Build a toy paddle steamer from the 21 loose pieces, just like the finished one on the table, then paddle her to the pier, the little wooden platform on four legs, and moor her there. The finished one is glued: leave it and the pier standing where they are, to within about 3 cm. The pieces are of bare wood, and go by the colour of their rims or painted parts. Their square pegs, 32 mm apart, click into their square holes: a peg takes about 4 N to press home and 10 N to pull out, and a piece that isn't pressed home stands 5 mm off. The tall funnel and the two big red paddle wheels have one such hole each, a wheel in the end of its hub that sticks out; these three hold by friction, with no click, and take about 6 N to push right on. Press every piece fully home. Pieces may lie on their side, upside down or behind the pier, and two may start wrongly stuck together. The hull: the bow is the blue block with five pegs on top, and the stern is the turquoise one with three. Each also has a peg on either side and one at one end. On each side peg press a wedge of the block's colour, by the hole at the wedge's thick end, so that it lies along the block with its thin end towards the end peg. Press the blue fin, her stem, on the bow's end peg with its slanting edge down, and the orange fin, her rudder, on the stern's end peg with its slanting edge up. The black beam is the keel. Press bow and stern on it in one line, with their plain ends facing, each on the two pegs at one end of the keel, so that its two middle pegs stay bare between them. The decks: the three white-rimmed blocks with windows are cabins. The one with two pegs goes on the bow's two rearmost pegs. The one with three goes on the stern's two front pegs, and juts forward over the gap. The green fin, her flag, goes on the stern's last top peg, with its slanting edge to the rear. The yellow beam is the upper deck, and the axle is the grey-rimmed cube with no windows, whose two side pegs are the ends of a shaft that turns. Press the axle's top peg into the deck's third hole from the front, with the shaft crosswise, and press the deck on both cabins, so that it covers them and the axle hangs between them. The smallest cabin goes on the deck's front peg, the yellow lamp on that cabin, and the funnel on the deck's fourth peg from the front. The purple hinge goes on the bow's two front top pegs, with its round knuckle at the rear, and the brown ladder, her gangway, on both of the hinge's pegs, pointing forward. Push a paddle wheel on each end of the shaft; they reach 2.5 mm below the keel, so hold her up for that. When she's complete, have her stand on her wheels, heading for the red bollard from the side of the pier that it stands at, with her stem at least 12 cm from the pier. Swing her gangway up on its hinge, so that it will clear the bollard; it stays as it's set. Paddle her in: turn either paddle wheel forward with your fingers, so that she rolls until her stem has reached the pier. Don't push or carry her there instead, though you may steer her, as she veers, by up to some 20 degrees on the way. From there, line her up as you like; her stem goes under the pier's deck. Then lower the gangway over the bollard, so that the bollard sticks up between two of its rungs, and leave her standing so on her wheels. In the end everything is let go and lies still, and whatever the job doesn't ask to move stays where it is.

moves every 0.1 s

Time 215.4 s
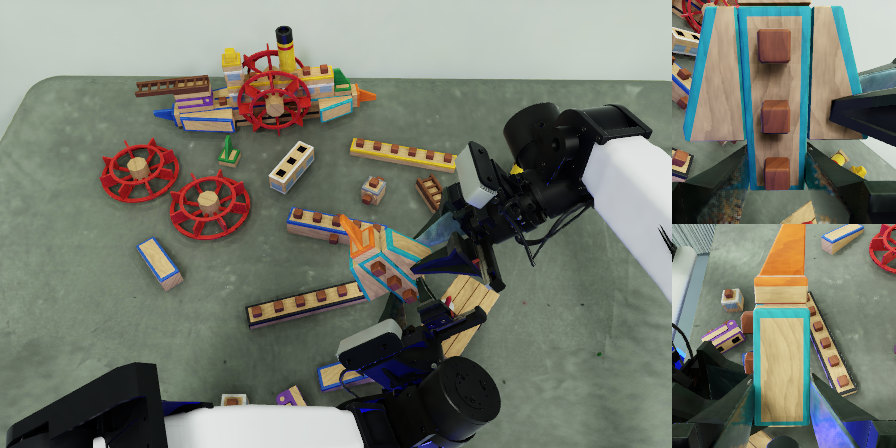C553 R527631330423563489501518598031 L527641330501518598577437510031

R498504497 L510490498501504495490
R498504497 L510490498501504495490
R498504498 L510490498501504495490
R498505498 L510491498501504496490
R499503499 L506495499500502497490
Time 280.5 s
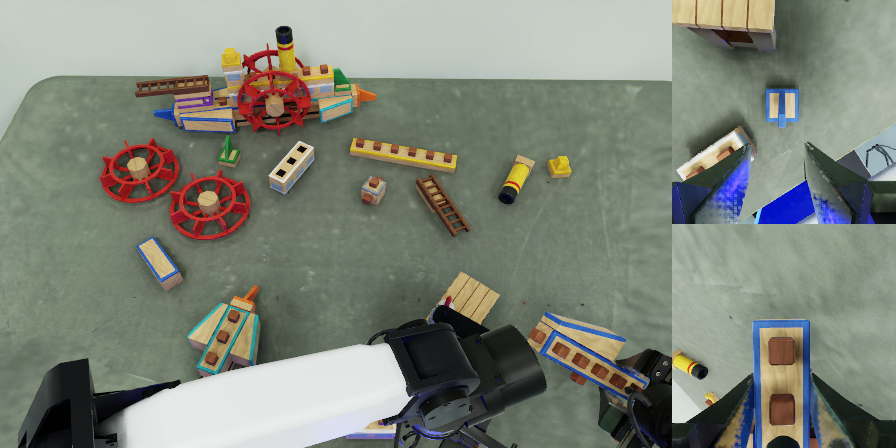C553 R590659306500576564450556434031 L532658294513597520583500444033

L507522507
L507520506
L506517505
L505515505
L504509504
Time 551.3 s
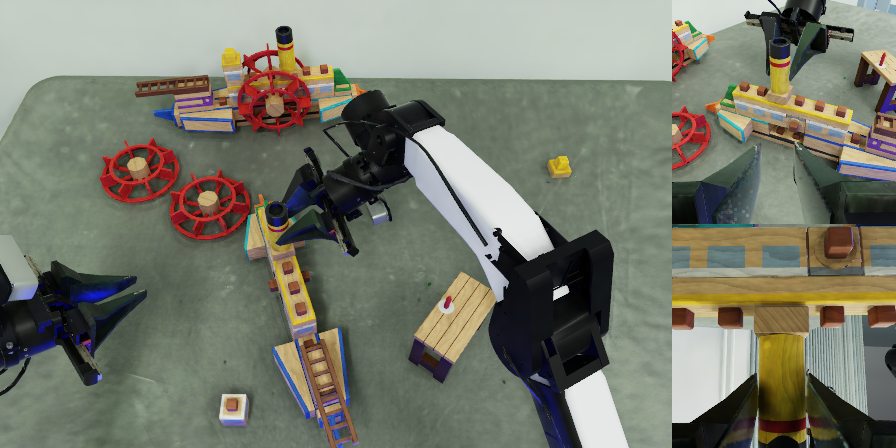C553 R484643347418550473531500405028 L452627319571540558564499423020

hold
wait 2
R500506499500499498490
R501512499500498495490
R502514499500500496490
R504517499499502496490
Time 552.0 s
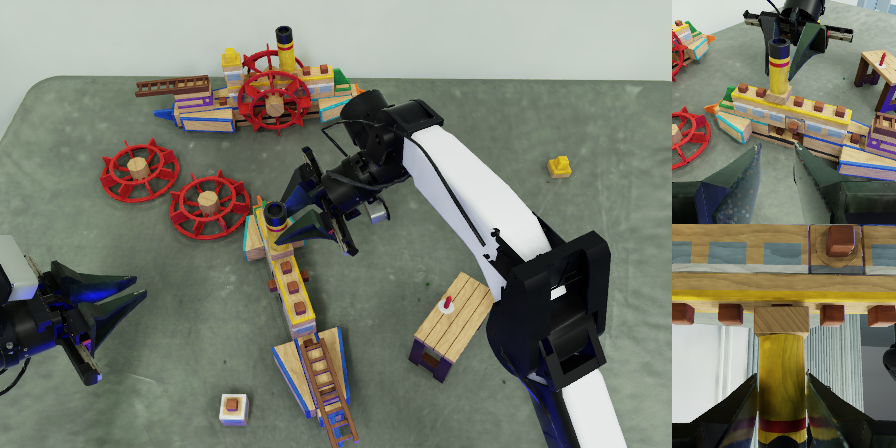C553 R484642347418550473532502405028 L452627319571540558564499423020

R505518501498502494490
R504518501496501493490
R504518500497501492490
R504518500498501493490
R504518500499501493490
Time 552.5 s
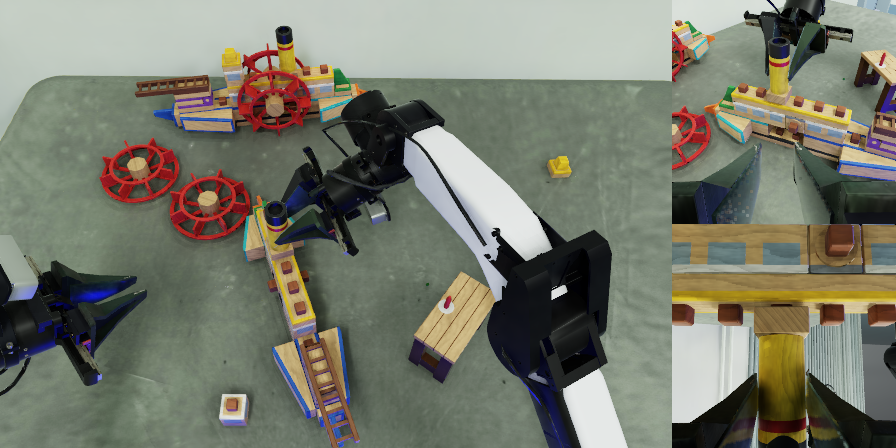C553 R484642347418549472532500405028 L452627319571540558564499423020

R504518500499501493490
R504519500499501493490
R504518500499501493490
R503510500500501495490
R501503499500500498490
R501498500
R500496500501500500490
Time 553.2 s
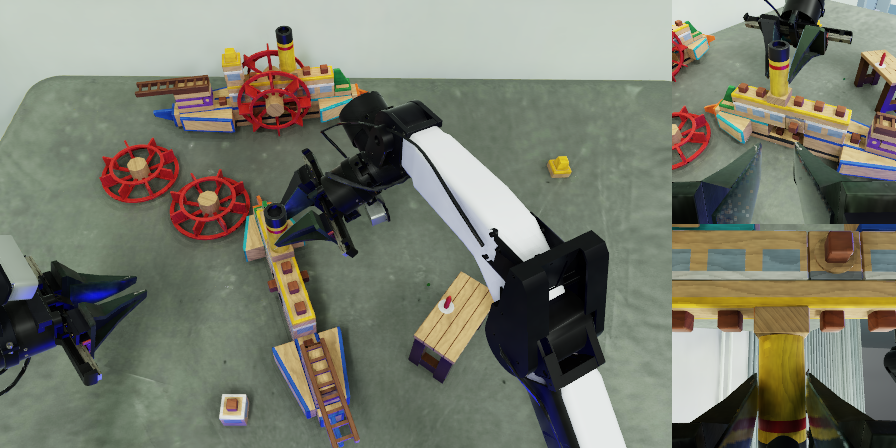C553 R484643347418551472532500405028 L452627319571540558564499423020

R500496499
R500496500
R500497500
R500496500
R500496500
R500496500
R500497500
R500497500
R500497500
R500497500
R500498500
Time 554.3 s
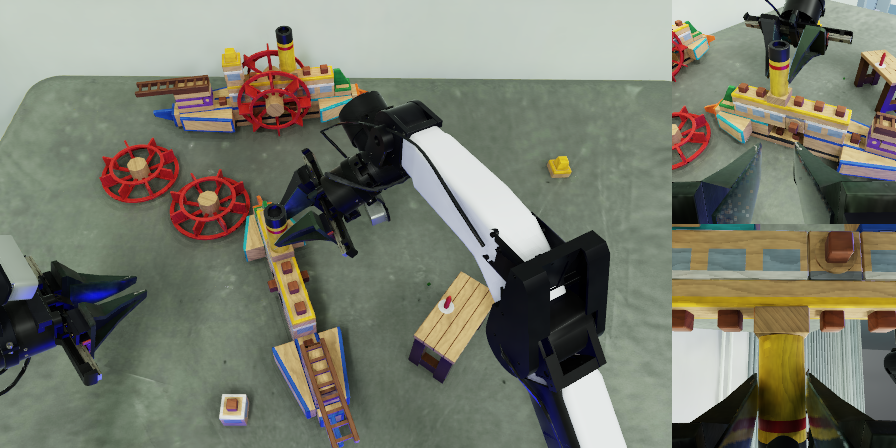C553 R484643347419551473532501405028 L452627319571540558564499423020

R501498500
R500498500
R500498500
R500498500
R500498500
R500498500
R500498500
R500498500499500501515
R500498500499500501515
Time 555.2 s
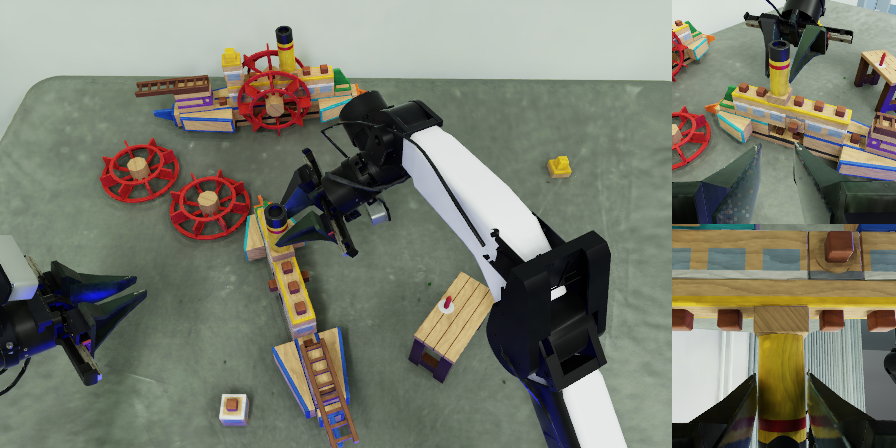C553 R484643347418551473532500405034 L452627319571540558564499423020

R500498500500500501513
hold
R499503501
R500504501
R500504500
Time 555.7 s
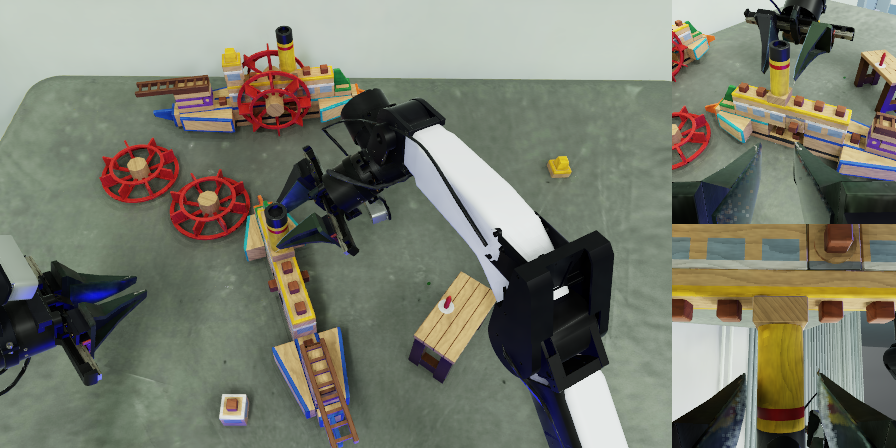C553 R484642347418550473532501405042 L452627319571540558564499423020

R507500501 L496503507
R515494502 L492507513500501501500
R526488502 L488510519
R531483501501499499500 L486511522
R523486486504494494500 L486511521
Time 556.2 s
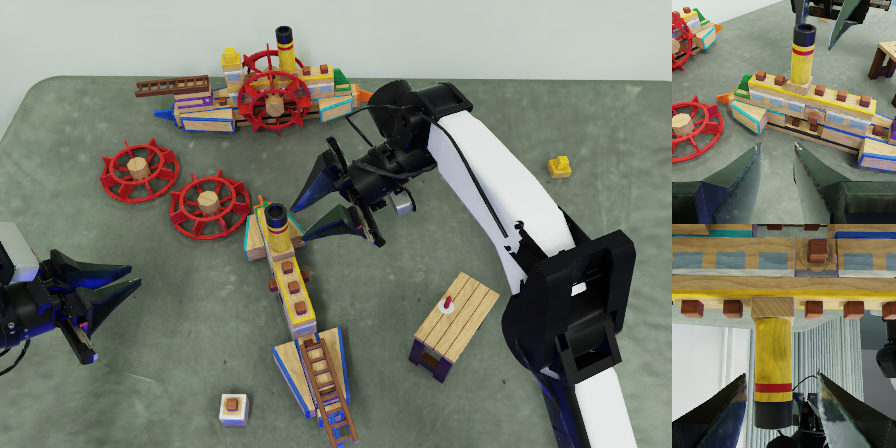C553 R493638348419552473532502405042 L447633327570542558564498423020

R513494472507490489500 L486510518
R504502464508488486515 L488509515
R499504465510487486515 L490509513
R499507468510487485508 L491507511
R501509469510487485500 L491506510
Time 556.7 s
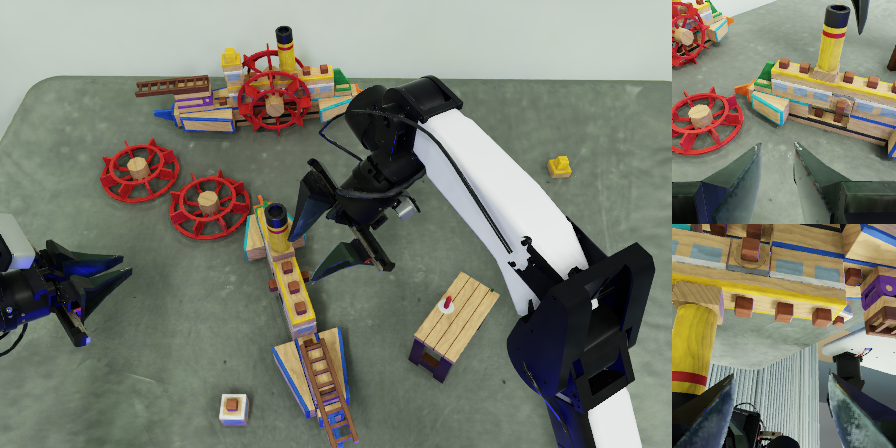C553 R494639333438572468550505414056 L441638333570541558564498423020

R502508470511487486500 L492506508
R503507471511487486500 L494506507
R503506474512487487500 L495505506
R503507475512487487500 L495504506502501499500
R503506477512487488500 L495504505
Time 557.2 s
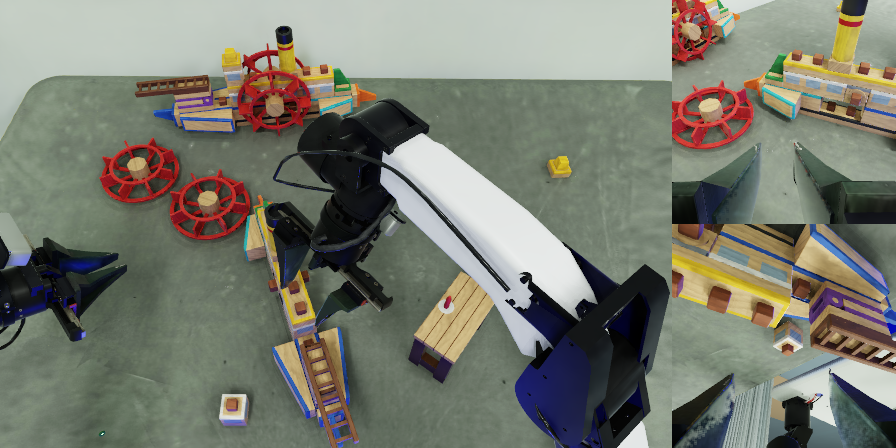C553 R494641320459586471567506426056 L438641336570541558564499423020

R501505479513486488500 L496503504
R500505482513486489500 L498501502
R499505482513485489500
R497504484513485490500
R496503485514485490500
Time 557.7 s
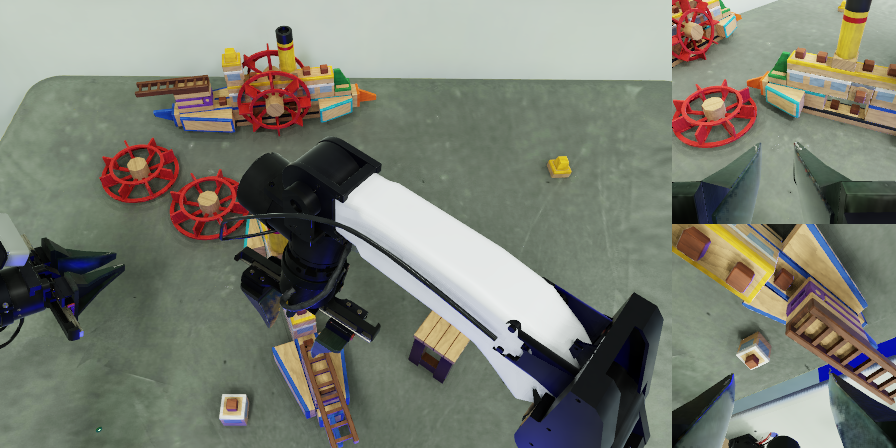C553 R492644309482597483585506447056 L437642337571540558564499423020

R493502486514485491500
R490501487514485491500
R485501487514484493500
R483502487514484493500
R481503487514484493500
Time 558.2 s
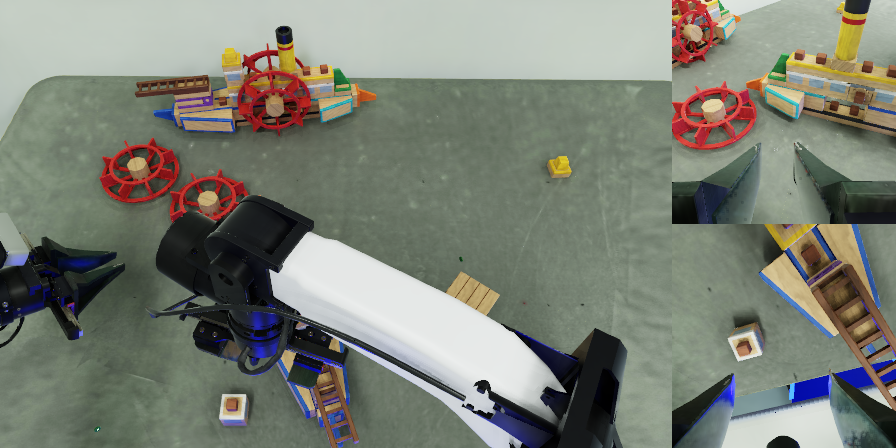C553 R485644302494600499595505469056 L437642337571540558563499423020

R479502487515485494500
R481502487513486495500
R483502488512488496500
R485503491511489496500
R486504493511490497500
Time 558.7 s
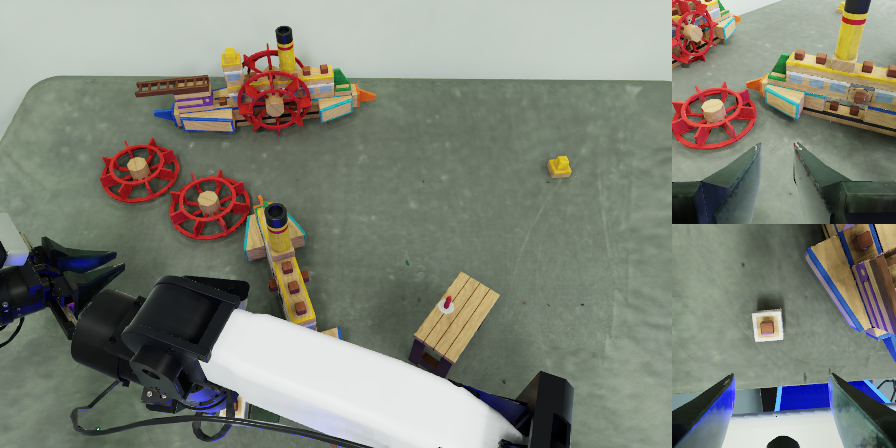C553 R475645294500598517600502492056 L437642337571540558563499423020

R489506495509492498500
R490508498508494498500
R495506501505497498500
R498508503503498499500
R500508505
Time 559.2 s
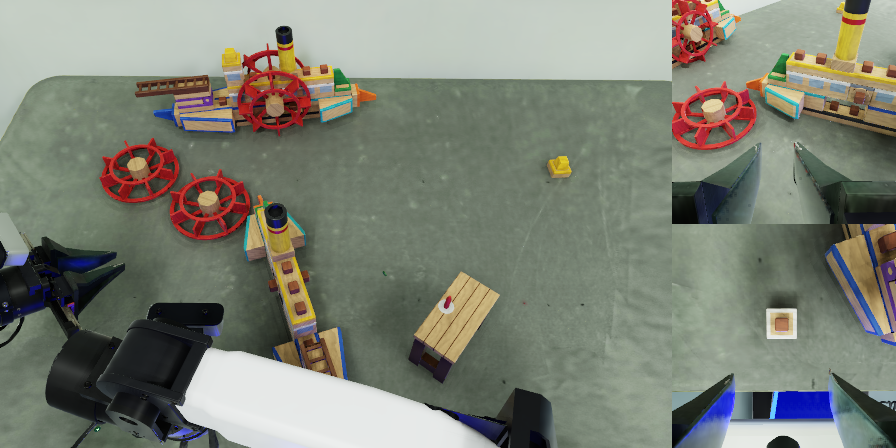C553 R472649292500597524600500499056 L437642337571540558563499423020

R500506505
R500503506
R501504506
R501504505
R501504505
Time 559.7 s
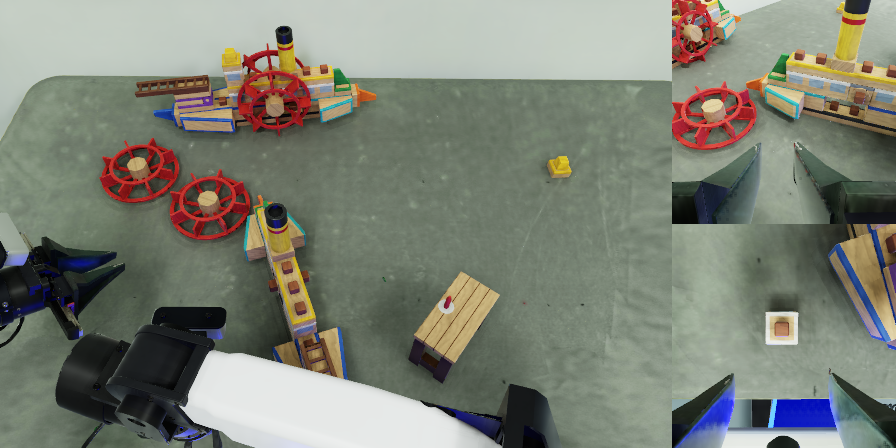C553 R472652293500597524600500500056 L437642337571540558563499423020

R501504505
R501502505
R501499504
R501498503
R501498503
R501499503
R501499503
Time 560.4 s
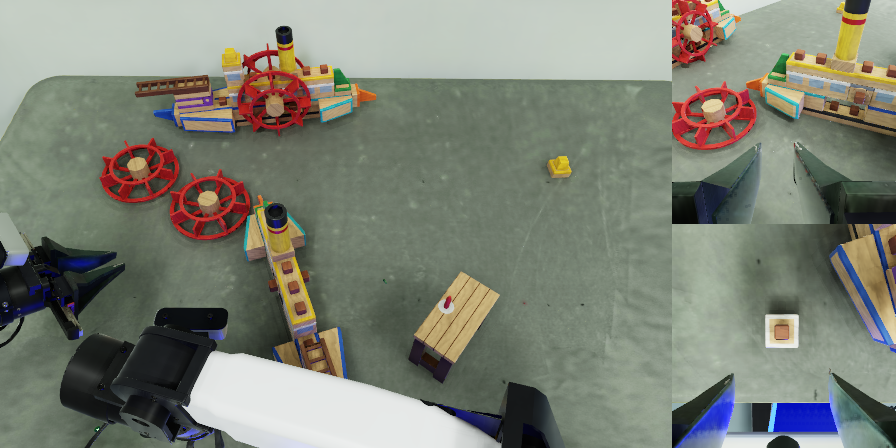C553 R472653293500597524600500500056 L437642337571540558563499423020

R501499503
R500499502
hold
hold
hold
R500510503
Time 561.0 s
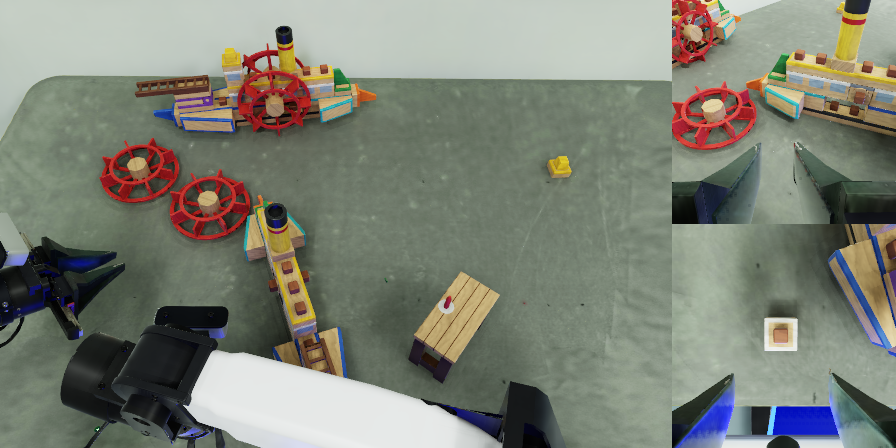C553 R472653294500597525600500500056 L437642337571540558563499423020

R500520506
R500527507
R498527507
R498525506
R498523506
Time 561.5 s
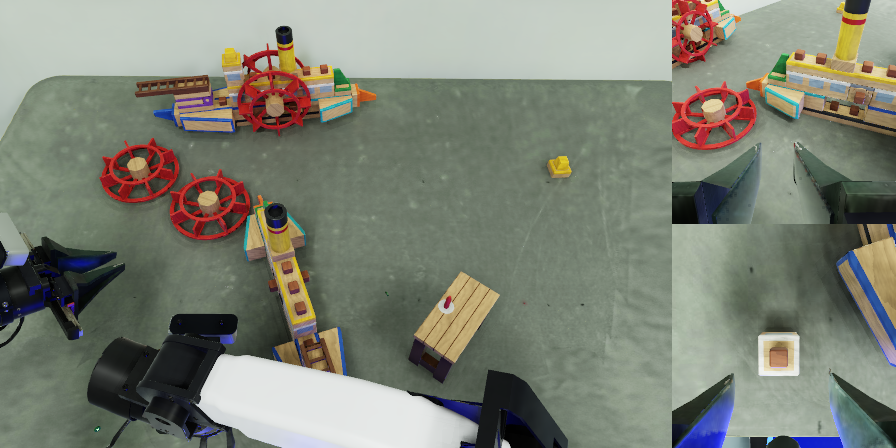C553 R473664297500597526600500500056 L437642337571540558563499423020

R498521505
R498520504
R499514501
R499512501
R499512501
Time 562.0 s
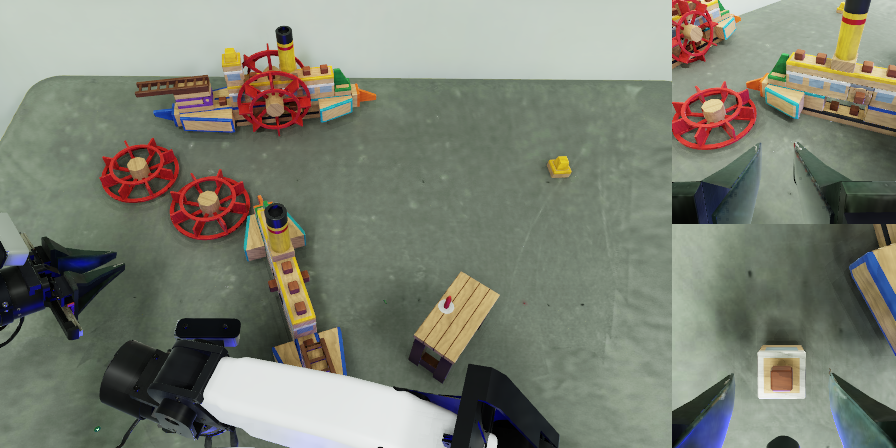C553 R472670299499597526600501500056 L437642337571540558563499423020

R500511501
R501511500
R500510501
R500510500
R500510500
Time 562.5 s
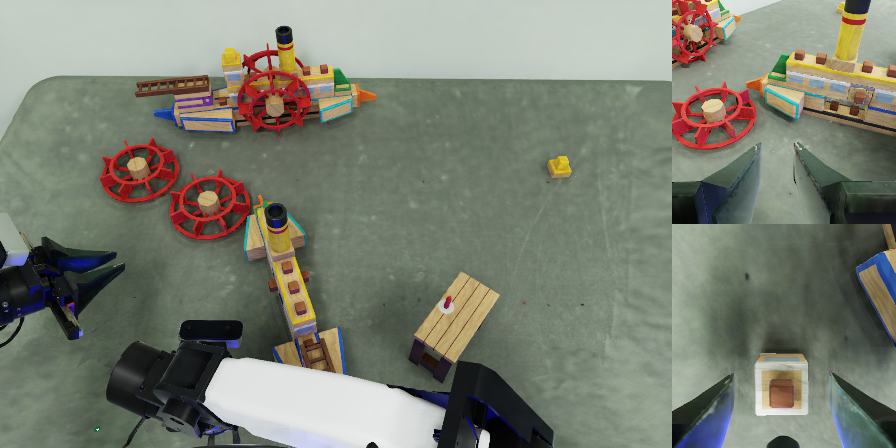C553 R472673300499597526600501500056 L437642337571540558563499423020

R500511500
R501509500
R501506499
R500504499
R500503498
R500503498
R500503498
